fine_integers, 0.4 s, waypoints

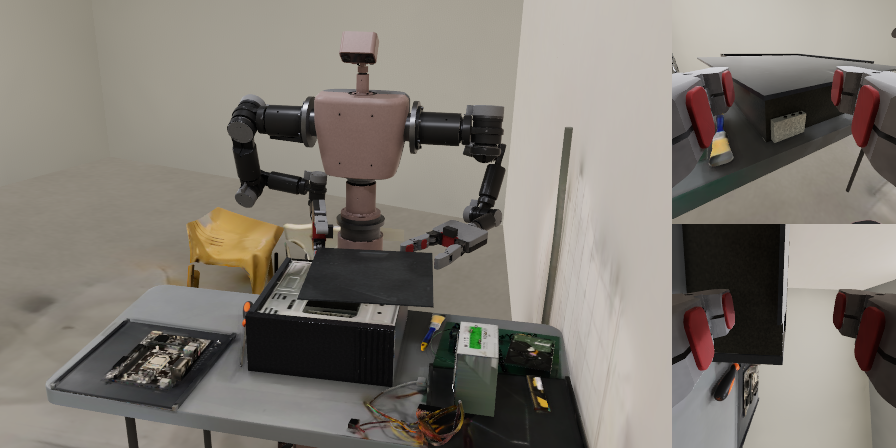R 296 -56 156, 95 31 -3, 2 2 100, 106. L 262 235 153, 86 -50 -4, -50 -86 0, 106. Camera 2072 432 912, -91 -23 -34, -24 97 0
29594,-5628,15584,10552,14625,14135,10600,26177,23457,15256,19635,-5265,18912,10600

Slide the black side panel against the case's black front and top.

29603,-5626,15593,10551,14625,14136,10594,28331,22384,15282,19624,-5244,18996,10596
